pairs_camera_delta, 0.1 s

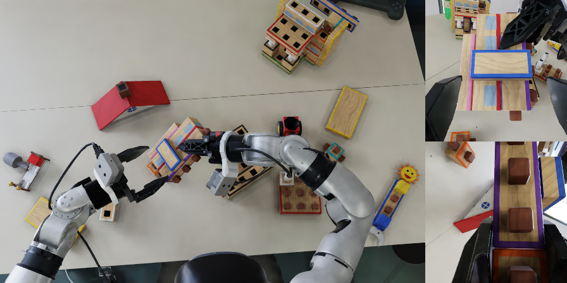R -49 13 815, -84 -1 54, -53 -10 -84, 31. L -118 45 794, 83 -45 33, 56 71 -42, 75. Camera 950, 0 -31 -95

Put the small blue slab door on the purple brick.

R: position x=+0 y=+0 z=+0 rotation rx=+0.0 ry=+0.0 rz=-0.1 grip=-14 | L: position x=-5 y=-1 z=-2 rotation rx=+0.0 ry=+0.3 rz=-0.3 grip=+1
